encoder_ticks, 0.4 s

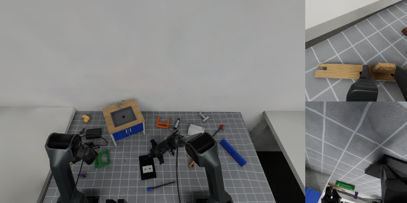R joints 31 123 -57 71 32 28, 271 -10 21, -3 56 -83, -89 -40 -24, 0. L joints -4 118 -26 -62 -44 2, 293 409 31, 42 56 -72, 80 -60 1, 44. Camera -78 -27 965, 63 1 -78, 1 -100 0
2404,3443,1404,2855,2410,2370,0,2000,3388,1757,1337,1544,2071,44

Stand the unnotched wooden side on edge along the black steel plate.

2408,3448,1401,2850,2404,2375,0,2026,3415,1748,1388,1532,2038,44
